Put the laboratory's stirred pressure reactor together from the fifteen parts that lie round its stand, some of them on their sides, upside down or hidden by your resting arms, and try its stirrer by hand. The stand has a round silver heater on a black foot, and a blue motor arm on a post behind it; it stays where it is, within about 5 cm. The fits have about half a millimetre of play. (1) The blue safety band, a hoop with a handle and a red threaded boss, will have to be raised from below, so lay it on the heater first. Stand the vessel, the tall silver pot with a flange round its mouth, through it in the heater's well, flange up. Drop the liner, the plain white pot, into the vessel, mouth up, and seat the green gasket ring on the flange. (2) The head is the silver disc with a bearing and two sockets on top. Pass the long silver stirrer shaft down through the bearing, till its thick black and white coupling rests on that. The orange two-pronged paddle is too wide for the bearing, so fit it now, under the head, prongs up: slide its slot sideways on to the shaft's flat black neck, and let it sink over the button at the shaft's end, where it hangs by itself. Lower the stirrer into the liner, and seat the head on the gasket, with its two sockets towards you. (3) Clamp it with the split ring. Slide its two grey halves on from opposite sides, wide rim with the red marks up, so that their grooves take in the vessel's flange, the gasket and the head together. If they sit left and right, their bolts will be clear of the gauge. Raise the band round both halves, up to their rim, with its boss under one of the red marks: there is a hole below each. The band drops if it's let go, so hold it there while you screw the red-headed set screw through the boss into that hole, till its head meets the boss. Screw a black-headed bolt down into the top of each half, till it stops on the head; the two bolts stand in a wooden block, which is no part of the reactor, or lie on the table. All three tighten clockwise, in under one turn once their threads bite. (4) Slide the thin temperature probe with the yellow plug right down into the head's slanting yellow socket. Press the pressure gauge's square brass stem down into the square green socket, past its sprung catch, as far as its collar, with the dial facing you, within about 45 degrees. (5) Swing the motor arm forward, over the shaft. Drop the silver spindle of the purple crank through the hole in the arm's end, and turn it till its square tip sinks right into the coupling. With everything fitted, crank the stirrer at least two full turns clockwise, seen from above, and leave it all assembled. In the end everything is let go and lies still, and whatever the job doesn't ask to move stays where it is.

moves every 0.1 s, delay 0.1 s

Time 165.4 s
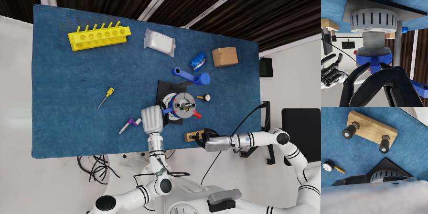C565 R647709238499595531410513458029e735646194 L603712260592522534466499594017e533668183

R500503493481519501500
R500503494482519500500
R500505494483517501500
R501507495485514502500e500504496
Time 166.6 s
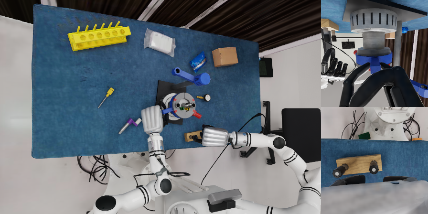C565 R648714234500599487400500496029e736647191 L603712260592522534466499594017e533668183

R500508498
R500515497
R500517496
R499510497
R500507498
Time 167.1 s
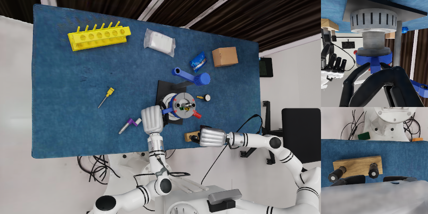C565 R647719233500599487400500496029e735650190 L603712260592522534466499594017e533668183

R500508498
R500509498
R500508498
R500508498
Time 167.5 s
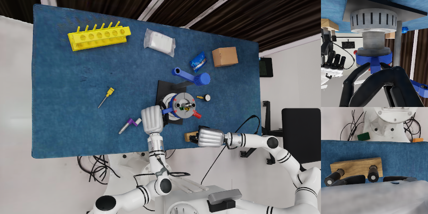C565 R647722232500599487400500496029e734652190 L603712260592522534466499594017e533668183

R500508498
R500506498
R500503498
R500502499
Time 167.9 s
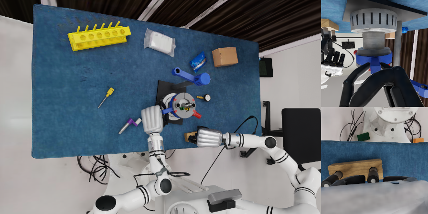C565 R648724232500599487400500496029e734653189 L603712260592522534466499594017e533668183

hold
hold
hold
hold
R500500499499500500468
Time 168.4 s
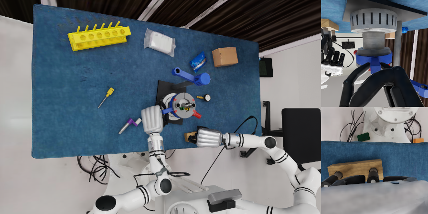C565 R648724232500599487400500496029e734653189 L603712260592522534466499594017e533668183

R500500499499500500468
R500500500500500500487
R500500500500500500487
R500500500500500500487
R500492500
R500484500
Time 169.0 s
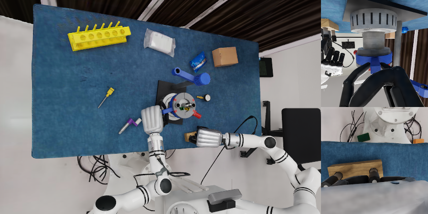C565 R648724232500599486400500496018e734652189 L603712260592522534466499594017e533668183

R500475501
R500471502
R500481502
R500493502
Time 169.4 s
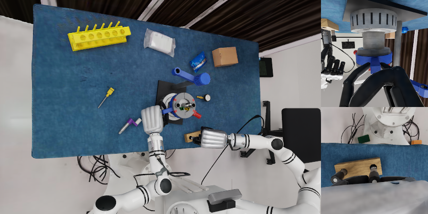C565 R647715231500599486400499496018e737647191 L603712260592522534466499594017e533668183

hold
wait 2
R490490501503499495490
R480481500505498491490
R471473500508496490490
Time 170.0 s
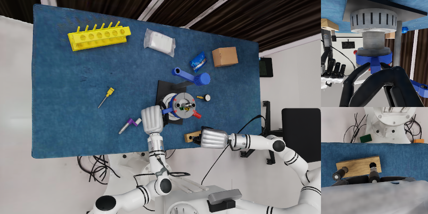C565 R643711231506599488400506496018e734637198 L603712260592522534466499594017e533668183

R471473501508496488490
R473475501509495489490
R477477503510494490490
R478477505508495490490
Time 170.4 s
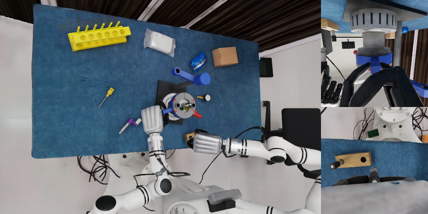C565 R632702230521598496402520493018e718608216 L603712260592522534466499594017e533668183

R475474508508496490490
R469471516506497493490e451462497
R466469524504498495490
R463467535502499498490
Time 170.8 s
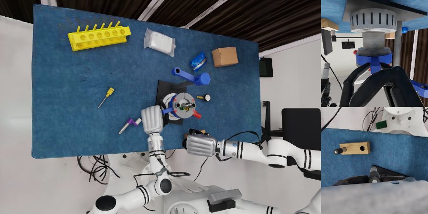C565 R621691236531595505405532492018e696589220 L603712260592522534466499594017e533668183

R462467536
R469472538498501503490
R473476537497501506490
R493491538493504513490e520554513
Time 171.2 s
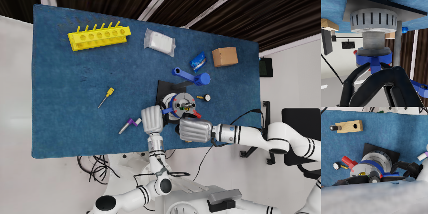C565 R607678251528596506405529491018e697600224 L603712260592522534466499594017e533668183

R509503538489505519490
R521515534487507518490
R518516527487506518490
R511516515492503512490
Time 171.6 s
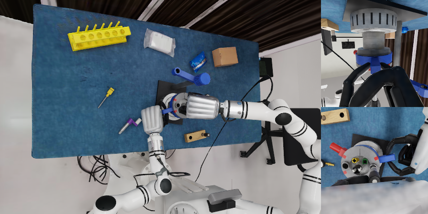C565 R612681266504600492400504493018e704620226 L603712260592522534466499594017e533668183

R506516507495503506490
R500510500498501502490
R500507500
R500503500
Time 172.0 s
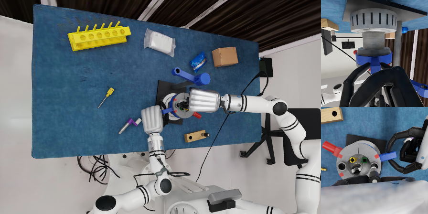C565 R613686268499599488400499496018e705629225 L603712260592522534466499594017e533668183

R500502499
hold
hold
hold
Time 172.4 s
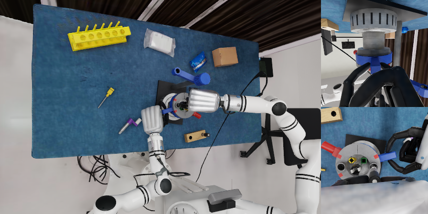C565 R613686268499599488400499496018e705630225 L603712260592522534466499594017e533668183

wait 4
R500501500499500500490
R500502500498500500490
R500504500
R499505500
R500505500
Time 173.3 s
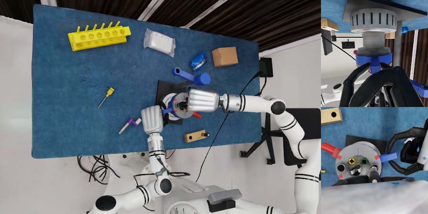C565 R613688268499599486400499496018e705631225 L603712260592522534466499594017e533668183

R501506500
R500507500
R500506500
R501506500
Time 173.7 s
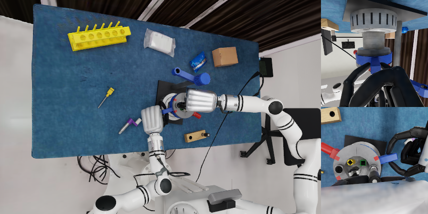C565 R613690267499599486400499496018e704632225 L603712260592522534466499594017e533668183

R501507501
R501507501
R501506500
R501507500
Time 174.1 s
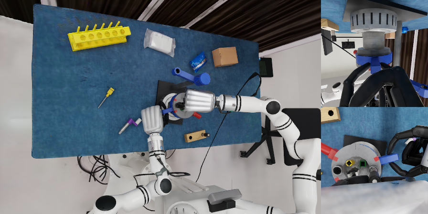C565 R613692267499599486400498496018e704634225 L603712260592522534466499594017e533668183

R501506500
R501504500
R500500500
hold
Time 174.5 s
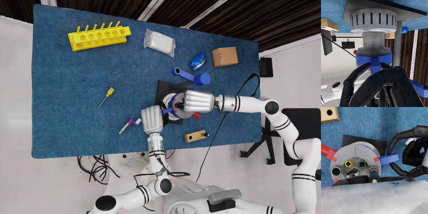C565 R613693267499599486400498496018e704634225 L603712261592522534466499594017e533668183

hold
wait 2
R501501500501504501490
R501501500501509502490
R501501500501516501490
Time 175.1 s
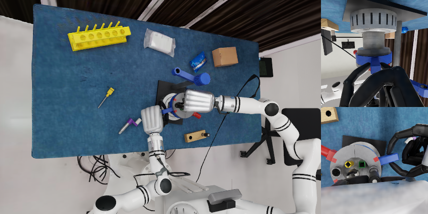C565 R613693267497599486400497503018e706631224 L603712261592522534466499594017e533668183

R501501499501520500490
R501501499502522499490
R501501499502523499490
R502501498503522498490
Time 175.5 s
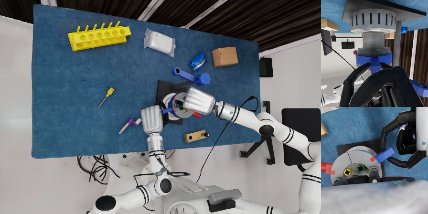C565 R612693268491599487407496536018e705618224 L603712261591522534465499594017e533668183

R503501499502523498490
R502502499501519499490
R501501498500514499490
R500501498500508499490e477490498
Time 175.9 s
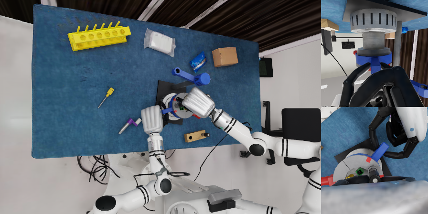C565 R613693268489599492420496560017e689601226 L603712260592522534466499594017e533668183

R500502498e487494499
R500502499
hold
hold
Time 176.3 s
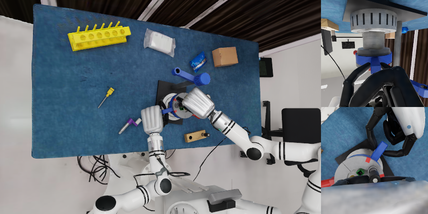C565 R613693267490599493421496561017e684599226 L603712261592522534466499594017e533668183

R500502499
hold
hold
R500501499499500500518
R501501499499500500518
R501501498499500500513
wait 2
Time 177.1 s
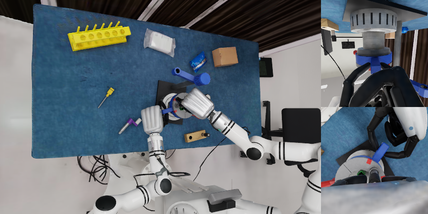C565 R613694267490599491421497561024e686599226 L603712260592522534466499594017e533668183

hold
R500499501501492500500
R499499501502485499500
R502500503503482499500
R501500502503479499500
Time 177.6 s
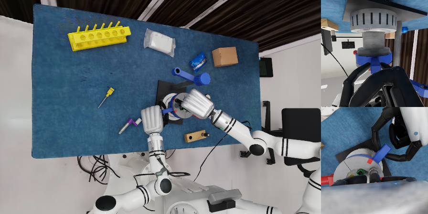C565 R612693266492599492411496546024e694605226 L603712260592522534466499594017e533668183

R503501502502482499500
R503501503502485499500
R501500502502487499500
R502501503501489500500e517574484
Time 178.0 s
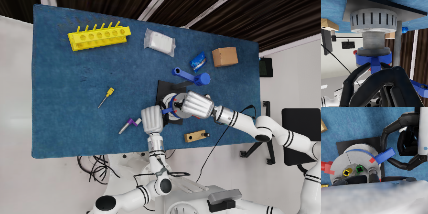C565 R613694267497600496402498521024e708623224 L603712260592522534466499594017e533668183

R498500498499485501500
R497500496499482501500
R497499497499479500500
R497500497500478499500
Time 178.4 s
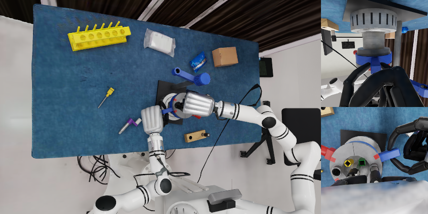C565 R614694268499600499400499495024e707641221 L603712260592522534466499594017e533668183

R496498497500481500500
R498499498500484500500
R498499498500489500500
R498500498499494500500
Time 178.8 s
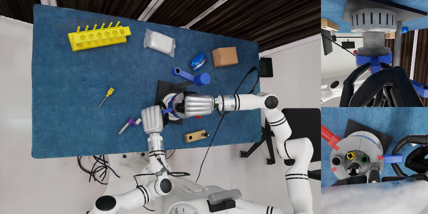C565 R613694267500600500404500472024e698640225 L603712260592522534466499594017e533668183

R498500499500497500500
hold
hold
hold
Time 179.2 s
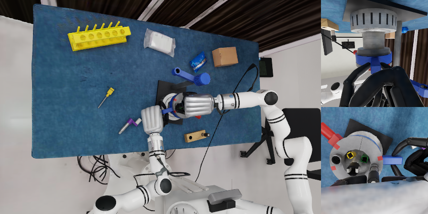C565 R613694267500600500405500470024e695640225 L603712260592522534466499594017e533668183

hold
hold
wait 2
R500500500500500500473
R500500500500500500473
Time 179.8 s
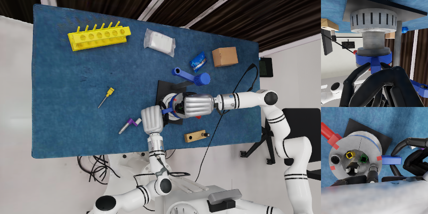C565 R612693267500600500405500470017e695640225 L603712260592522534466499594017e533668183

R500500500500500500487
R500500500500500500488
R500500500500500500488
R500500500500505498490
R499500500499509497490
R500500500500515498490
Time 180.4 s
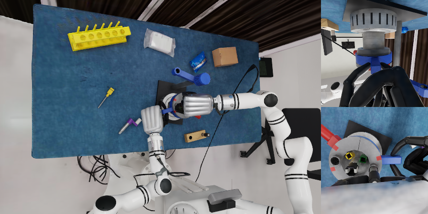C565 R612694267502600499403502476017e699639224 L603712261592522534466499594017e533668183

R500500500501521499490
R501500499502523500490
R501500500503524500490
R505503504503520498490
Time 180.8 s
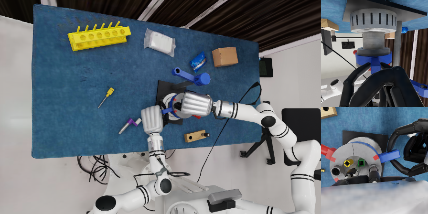C565 R612694268501600495401502513017e708635223 L603712261591522534466499594017e533668183

R501501500504511498490
R501499499504504499490e502503499
R500503494503506498490e507552489
R501501500500512501490
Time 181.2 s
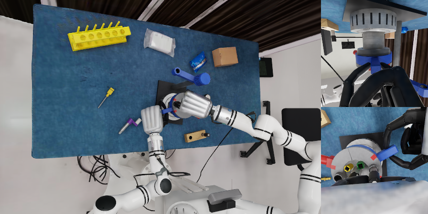C565 R612694267502600498404503527017e708631223 L603712261592522534466499594017e533668183

R500501500501517500490
R500501499500523500490
R500502499500525500490
R500502498500526500490
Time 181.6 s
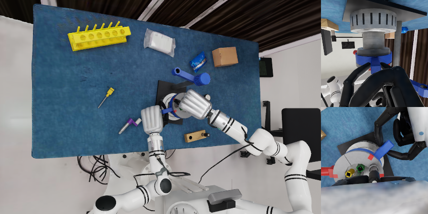C565 R613694268501600498416502554017e702650219 L603712261591522534466499594017e533668183

R499502498500521499490
R499502497500515499490
R499502498499508500490e488497504
R499502498e498494505
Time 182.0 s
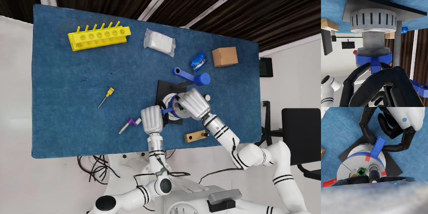C565 R613694268500600498432502573017e692657217 L603712261591522534466499594017e533668183

R500501498
R500501499
R499502499
R500501499
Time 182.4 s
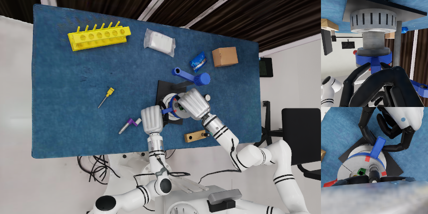C565 R613694268501600498431502573017e691656218 L603712261591522534466499594017e533668183

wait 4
R500501499500500500518
R500501499500500500518
R500501499500500500513
R500498502
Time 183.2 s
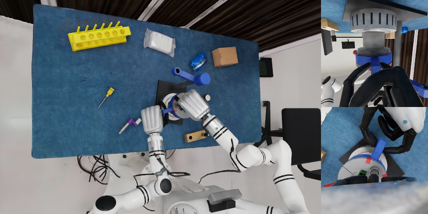C565 R613694267501600497431503572024e691656218 L603712261592522534466499594017e533668183

R500498502
hold
hold
R500499501498492498500
R500500500495484497500
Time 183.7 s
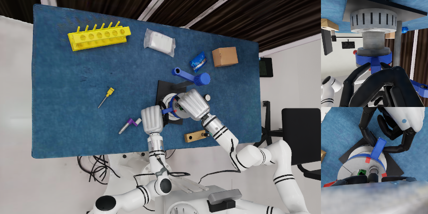C565 R612695266503600496427505569024e693653219 L603712261592522534466499594017e533668183

R502498504494480497500
R503497505493479497500
R502496505493480497500
R501496505494482497500
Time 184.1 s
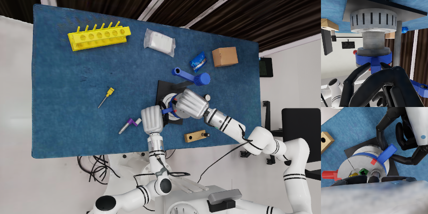C565 R612695266511599489410515541024e700642223 L603712261592522534466499594017e533668183

R501497504494484497500
R501498504494486498500
R500498502494487498500
R500498501494487498500
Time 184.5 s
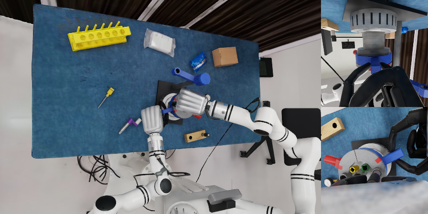C565 R613694268520597486404522517024e699633226 L603712261592522534466499594017e533668183

R499499499494488498500
R499500499494489498500
R499500499495492499500
R498500498496495499500
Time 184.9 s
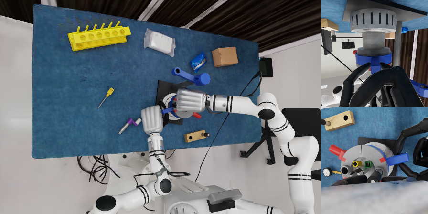C565 R613694267525595484403525499024e692633228 L603712261592522534466499594017e533668183

hold
hold
hold
hold
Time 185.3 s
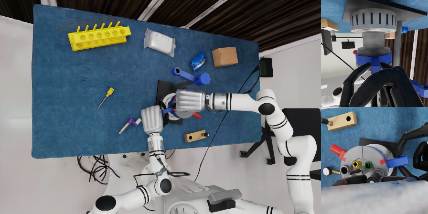C565 R613694267526595483404526497024e690632228 L603712261592522534466499594017e533668183

R500499500500500500473
R500499500500500500473
R500499500500500500488
R500500500500500501488
